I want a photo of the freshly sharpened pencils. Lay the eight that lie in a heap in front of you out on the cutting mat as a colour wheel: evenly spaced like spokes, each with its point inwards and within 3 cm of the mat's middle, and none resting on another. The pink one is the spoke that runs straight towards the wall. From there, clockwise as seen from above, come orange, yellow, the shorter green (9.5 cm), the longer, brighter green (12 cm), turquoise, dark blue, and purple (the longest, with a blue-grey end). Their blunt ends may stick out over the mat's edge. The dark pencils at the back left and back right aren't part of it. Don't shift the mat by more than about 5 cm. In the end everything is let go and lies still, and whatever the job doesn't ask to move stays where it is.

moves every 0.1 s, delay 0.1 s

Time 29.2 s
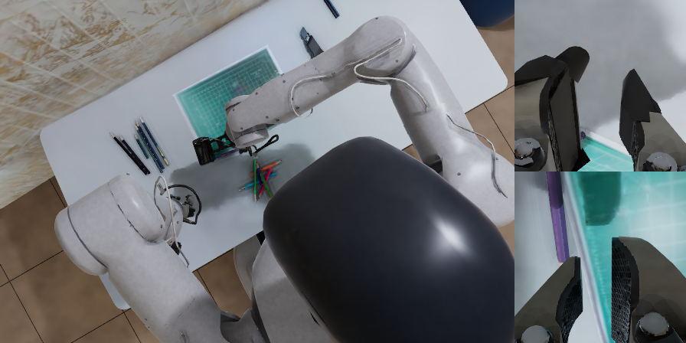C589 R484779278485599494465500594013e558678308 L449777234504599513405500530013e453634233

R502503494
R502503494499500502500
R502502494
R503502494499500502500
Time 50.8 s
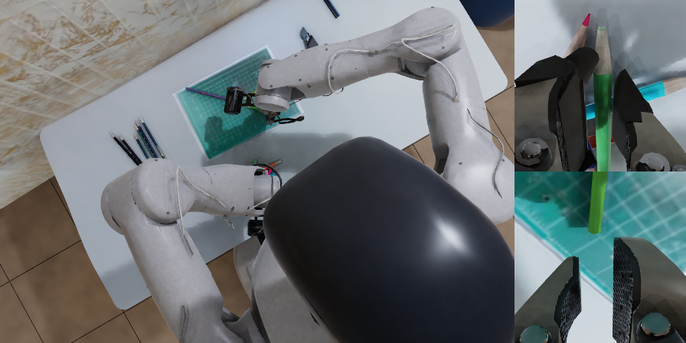C589 R509778301500600499512501599014e580683313 L499786243499600500400499498006e457656240

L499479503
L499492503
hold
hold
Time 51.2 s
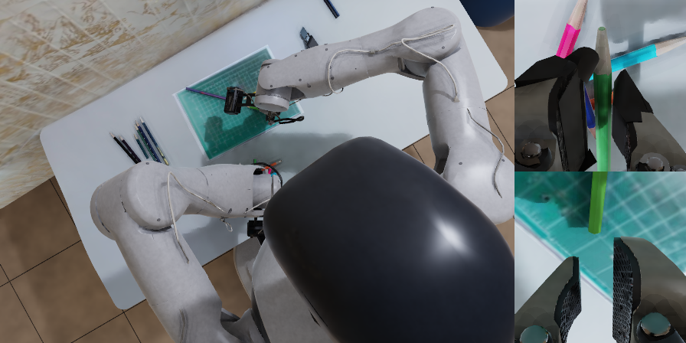C589 R509778301500600499512501599014e580683313 L499780243499600500400499498006e454652238

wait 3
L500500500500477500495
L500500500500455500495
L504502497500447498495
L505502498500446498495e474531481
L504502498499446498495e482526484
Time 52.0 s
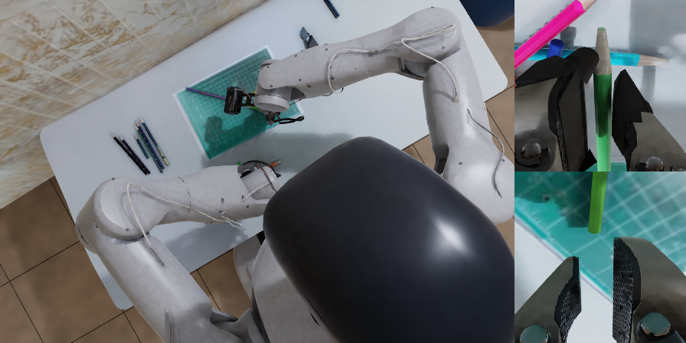C589 R509778301500600499512501599014e580683313 L499780244499600500420499440006e444661232

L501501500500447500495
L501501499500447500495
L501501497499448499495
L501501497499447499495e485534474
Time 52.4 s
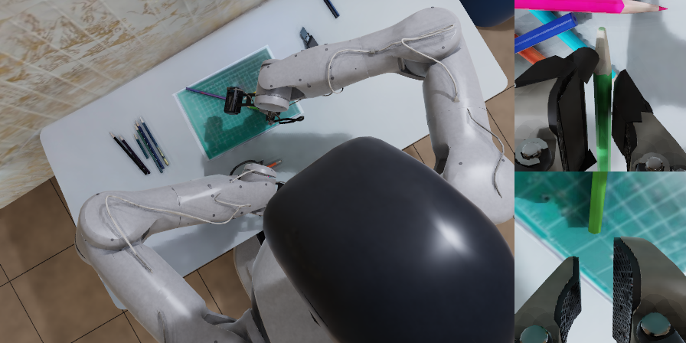C589 R509778301500600499512501599014e580683313 L499780244499600500486500401006e438671225

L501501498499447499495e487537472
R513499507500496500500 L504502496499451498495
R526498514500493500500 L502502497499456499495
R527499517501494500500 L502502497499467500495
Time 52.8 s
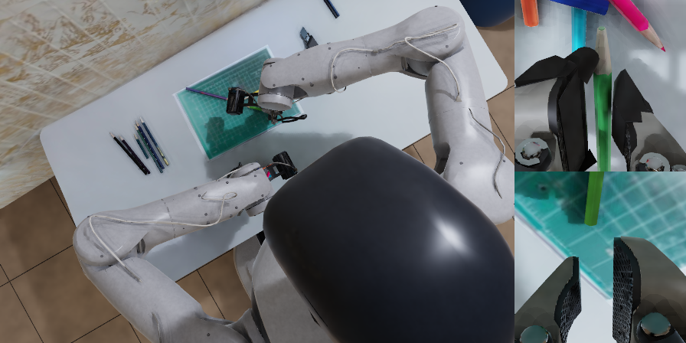C589 R512778302500600499508501600014e583682314 L499780245500600501557500418006e434682216

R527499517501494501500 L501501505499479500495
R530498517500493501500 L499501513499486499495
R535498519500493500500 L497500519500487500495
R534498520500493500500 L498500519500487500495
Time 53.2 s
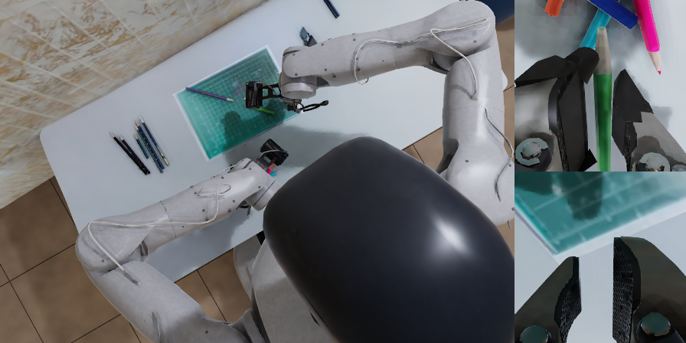C589 R523777309499600500497500600014e594679314 L499780248500600500579500439006e434686214

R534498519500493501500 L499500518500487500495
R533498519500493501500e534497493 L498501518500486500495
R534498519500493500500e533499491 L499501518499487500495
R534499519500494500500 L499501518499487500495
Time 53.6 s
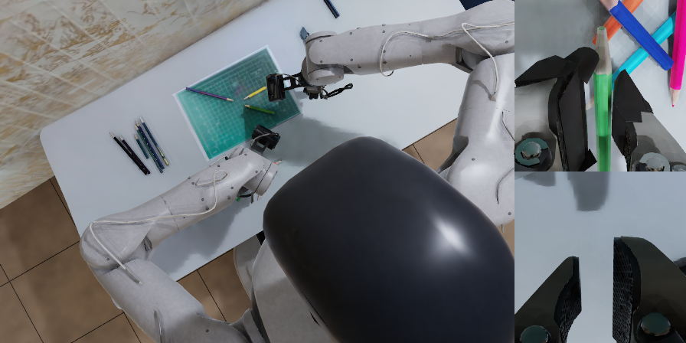C589 R536776317499600500484500599014e607676313 L497779256500600500589500455006e435688215

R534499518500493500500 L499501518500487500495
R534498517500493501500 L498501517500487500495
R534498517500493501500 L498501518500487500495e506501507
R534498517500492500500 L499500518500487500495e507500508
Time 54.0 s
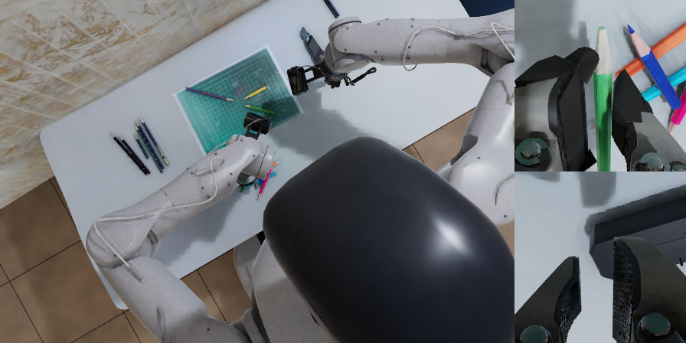C589 R549775324498600499472500596014e618674309 L496779263500600500596500472006e438690217

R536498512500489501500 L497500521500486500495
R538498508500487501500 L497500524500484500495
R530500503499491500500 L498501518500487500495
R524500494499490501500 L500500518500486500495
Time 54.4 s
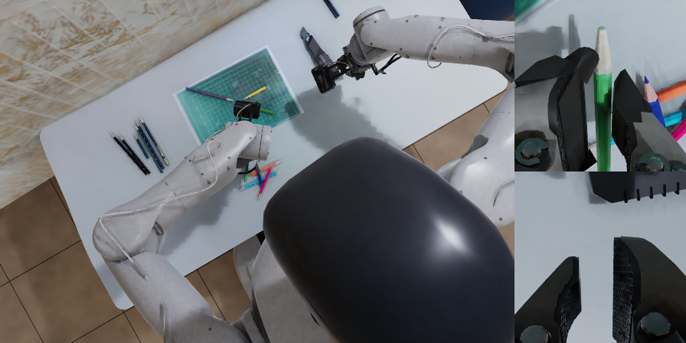C589 R563775329498600499456500590014e628672304 L495779271500600500600500492006e441690220

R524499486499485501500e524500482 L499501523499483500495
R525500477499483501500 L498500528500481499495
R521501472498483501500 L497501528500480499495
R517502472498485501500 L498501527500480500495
